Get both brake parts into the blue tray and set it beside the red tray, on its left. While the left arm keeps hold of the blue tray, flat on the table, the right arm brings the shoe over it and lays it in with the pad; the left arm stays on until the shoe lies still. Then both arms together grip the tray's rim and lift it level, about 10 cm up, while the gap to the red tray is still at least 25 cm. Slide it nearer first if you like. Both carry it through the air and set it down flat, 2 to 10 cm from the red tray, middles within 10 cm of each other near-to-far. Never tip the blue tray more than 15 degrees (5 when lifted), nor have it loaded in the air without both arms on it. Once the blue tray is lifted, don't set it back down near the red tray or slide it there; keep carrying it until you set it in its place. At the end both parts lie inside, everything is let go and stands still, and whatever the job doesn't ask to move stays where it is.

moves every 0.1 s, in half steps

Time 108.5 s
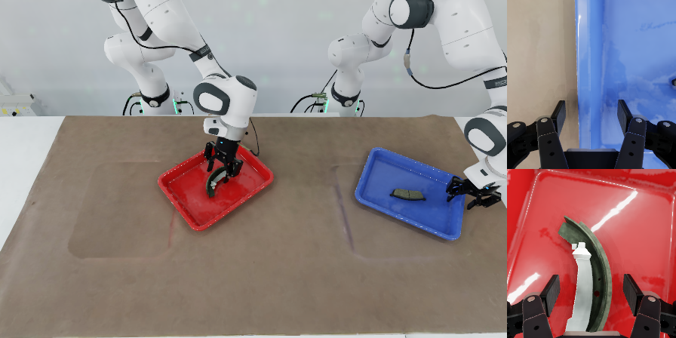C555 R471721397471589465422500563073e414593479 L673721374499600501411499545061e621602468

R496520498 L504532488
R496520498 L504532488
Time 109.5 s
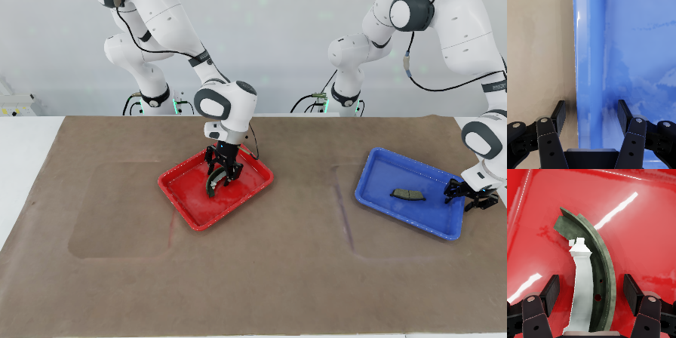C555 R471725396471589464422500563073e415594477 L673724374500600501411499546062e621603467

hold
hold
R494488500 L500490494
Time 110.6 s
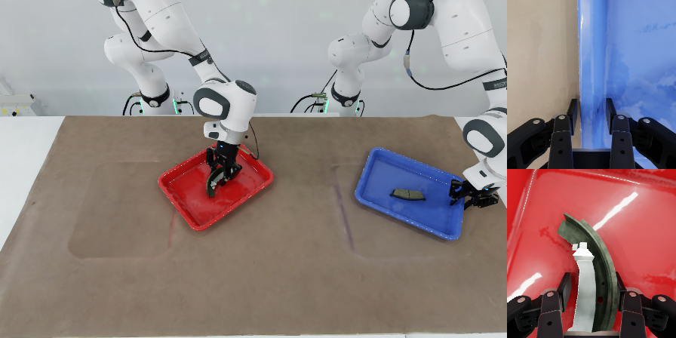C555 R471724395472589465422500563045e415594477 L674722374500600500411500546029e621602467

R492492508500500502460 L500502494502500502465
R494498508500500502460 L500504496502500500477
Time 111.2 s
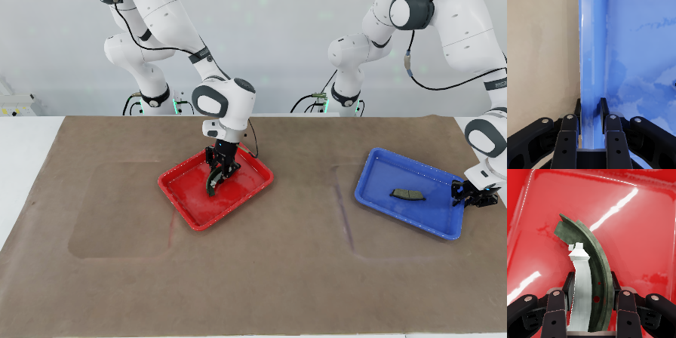C555 R470722396472590466422500563041e414593479 L673721373499600501411499546023e621602467

R498426500 L506482518500496500490
R498416500 L507486544500490498490
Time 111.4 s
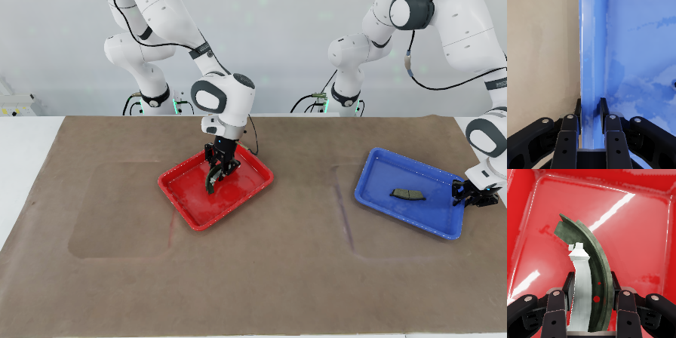C555 R470717396472590466422500563041e413592483 L673720373499600501411498546022e621602467

R498412502 L511486566498486498490
R500424502 L510486590498482498490
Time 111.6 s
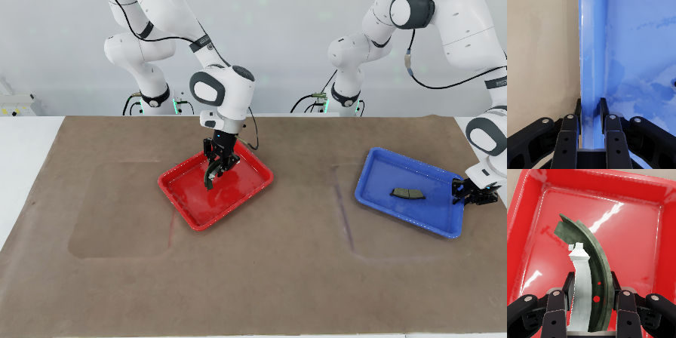C555 R470711396472590466422500563041e412590487 L674720376498600502410498543022e621601469

R502438502 L510484608498480498490
R502462500 L508486616496480496490
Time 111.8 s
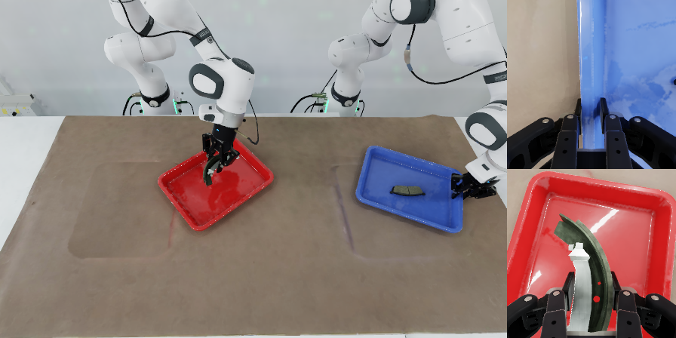C555 R470706397472589465422500563041e411589490 L675720382497600502408497538022e621599472

R504482498 L504486620496482496490
R504496498 L497488622496482496490
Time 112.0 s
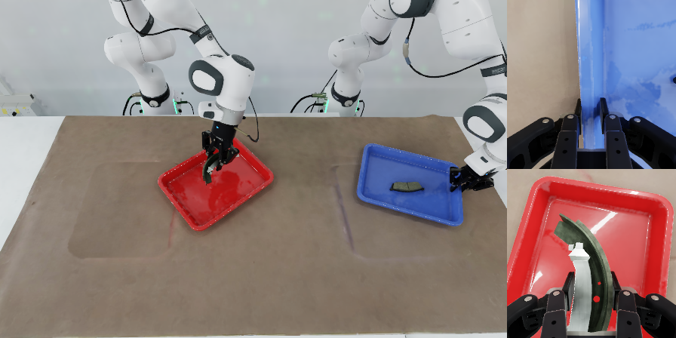C555 R469704397472589465422500563041e411589491 L676720389497600502406497534022e620596476

R504502498 L493490622496482494490
R506502498 L489492622496482494490
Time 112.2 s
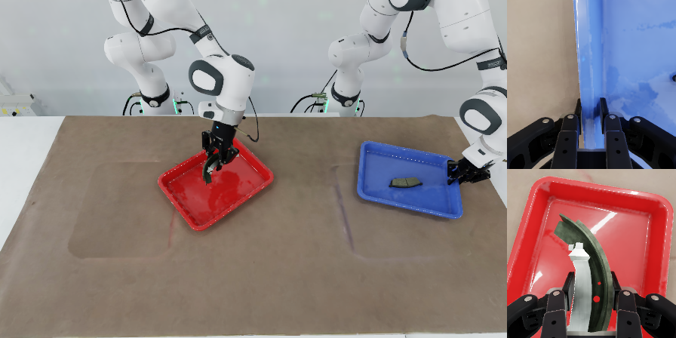C555 R469704397472589465422500563041e411589492 L676719396497600502404496529022e619594481

R506502498 L488492620496484494490
R506502496 L485492622498484494490
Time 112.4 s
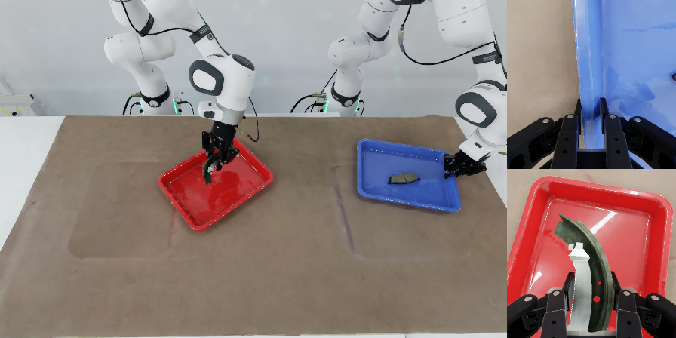C555 R470704397472589465422500563041e411589492 L675719403496600501403496524022e618592485

R504502496 L483492622498484492490
R504502494 L481492622498484492490
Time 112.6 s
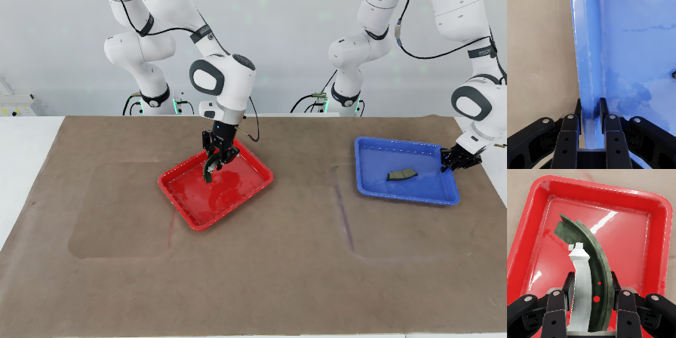C555 R470704397472589465422500563041e411589492 L675719410496600501402496519022e616590490

R504502492 L478494620498486492490
R504502492 L476494620498486492490
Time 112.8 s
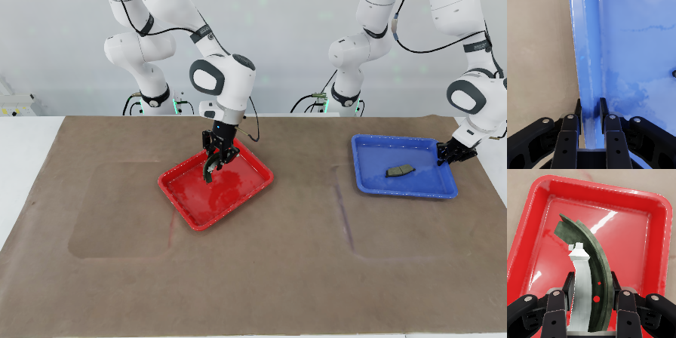C555 R470704397472589465422500563041e411589492 L674719417496600502401496514022e615588495

R504502492 L474494619498486492490
R504502492 L470494617496486492490
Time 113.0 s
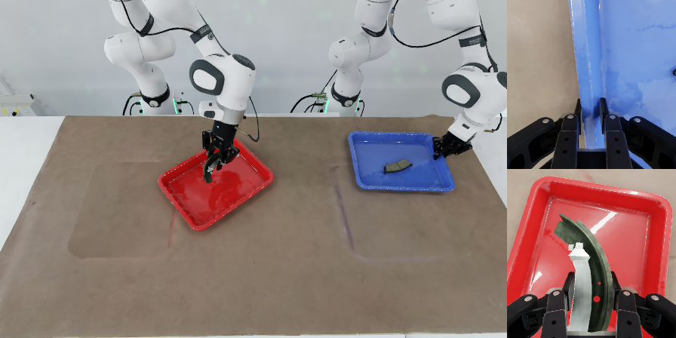C555 R470704397472589465422500563041e411589492 L673719424496600502401496510022e613587500

R504504494 L468494615496486494490
R504504496 L464494613496486494490
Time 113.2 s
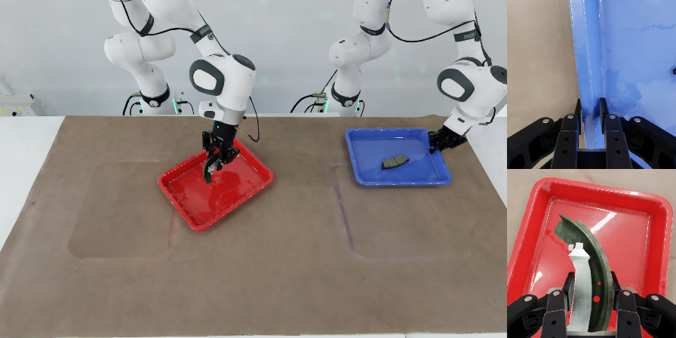C555 R470704396472589465422500563041e411589491 L671719431496600502400496505022e611586506

R502504498 L462494611496486494490
L460494605494488492490
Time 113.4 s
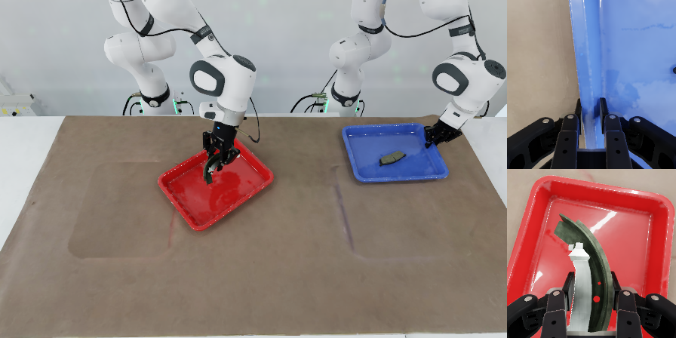C555 R470704396472589465422500563041e411589491 L669719438496600503400496501022e608586512

L460494599494488492490
L462494585494490492490
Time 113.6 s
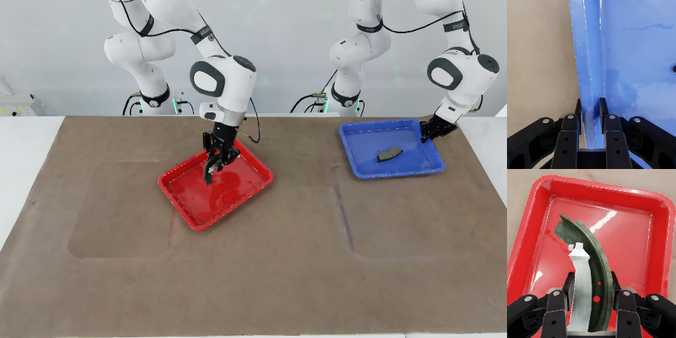C555 R470705396472589465422500563041e411589490 L667719444496600502400496497022e605586517

L467496569494494492490
L473502547494498494490
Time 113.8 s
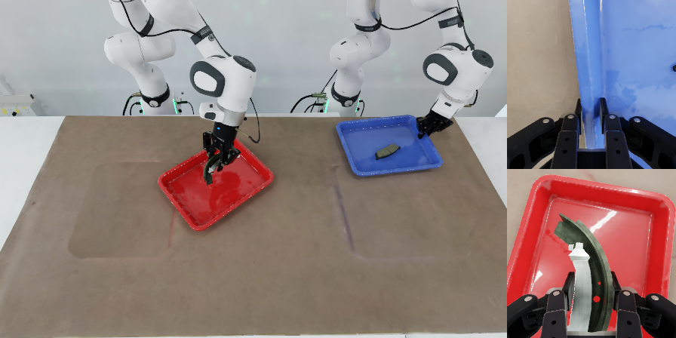C555 R470704396472589465422500563041e411589490 L666718448497600502400497494021e603586521

L479508532496500494490
L486514520496502494490
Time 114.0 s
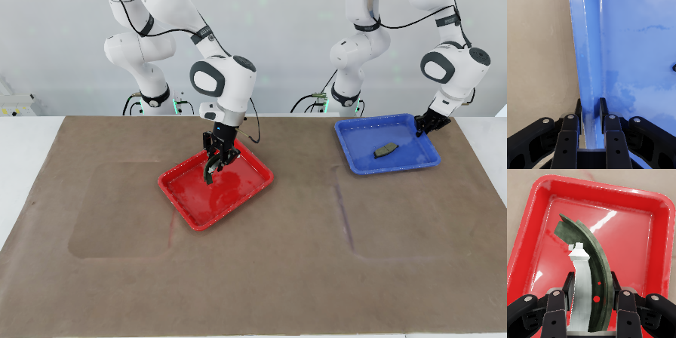C555 R470704396472589465422500563041e411589490 L665719449496600501400496494021e602586523

L490516514496502492490
L492516512496502492490
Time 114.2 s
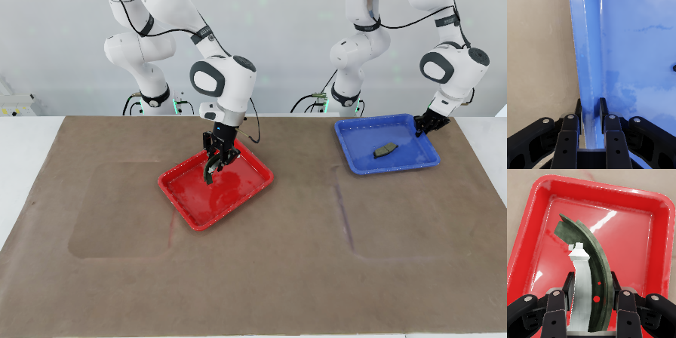C555 R470704396472589465422500563041e411589490 L665719450496600501400496493021e602586523

L492516512498502494490
L492516514498502494490
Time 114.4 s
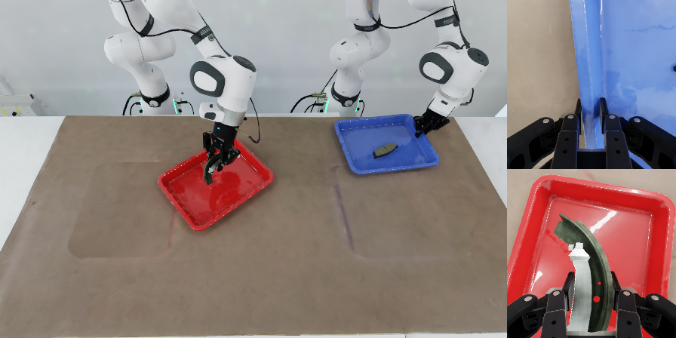C555 R470704396472589465422500563041e411589490 L664719450497600501400497493021e602586523

L494514512498502494490
L494514512498502494490
L494512512498504494490
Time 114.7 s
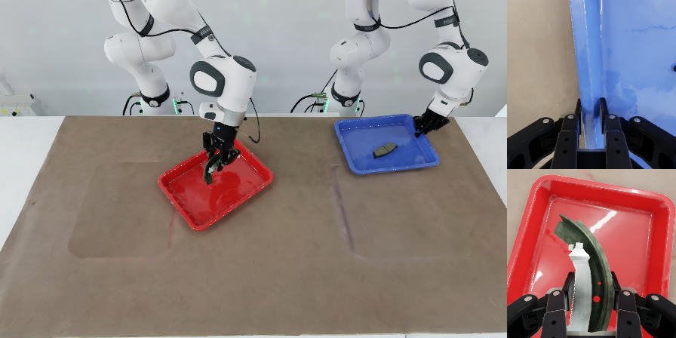C555 R470704396472589465422500563041e411589490 L664719450497600501400497493021e602586523

L494512512498504494490
L494510510498504494490
